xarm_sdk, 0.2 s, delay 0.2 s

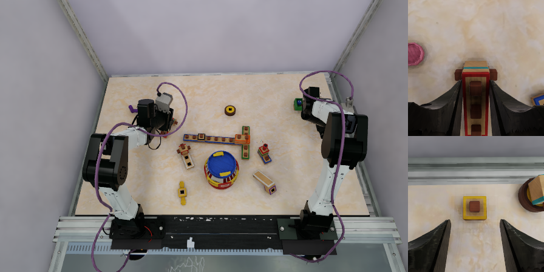R 388 -479 51, 0 -86 -50, -100 0 0, 62. L 448 219 53, 76 -34 -56, -42 -91 -1, 31. Camera -157 25 959, 50 4 -87, 1 -100 -4
right.set_servo_cartesian([388.4, -478.5, 51.3, 179.9, -59.7, -89.8])
right.set_gripper_position(548)
left.set_servo_cartesian([448.4, 219.1, 53.2, -179.5, -56.3, -25.0])
left.set_gripper_position(275)

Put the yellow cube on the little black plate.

right.set_gripper_position(554)
left.set_servo_cartesian([447.5, 210.8, 52.2, -179.3, -56.4, -26.9])
left.set_gripper_position(152)
